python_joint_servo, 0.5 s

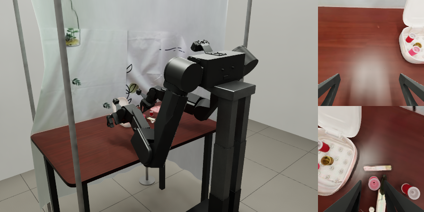R joints -34 -3 25 -71 -11 -4 72, 565 -18 58, 49 19 -85, 36 -93 0, 35. L joints 7 -18 -10 106 15 14 -60, 465 245 85, 76 0 -64, 0 -100 0, 97. Camera -768 982 699, 72 -61 -34, -65 -76 0
right.servo_j([-0.594, -0.055, 0.439, -1.240, -0.185, -0.073, 1.253])
right.gripper.move(0.035)
left.servo_j([0.126, -0.309, -0.177, 1.854, 0.259, 0.248, -1.048])
left.gripper.move(0.097)

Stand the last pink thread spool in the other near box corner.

right.servo_j([-0.593, -0.053, 0.428, -1.239, -0.181, -0.068, 1.249])
right.gripper.move(0.036)
left.gripper.move(0.100)
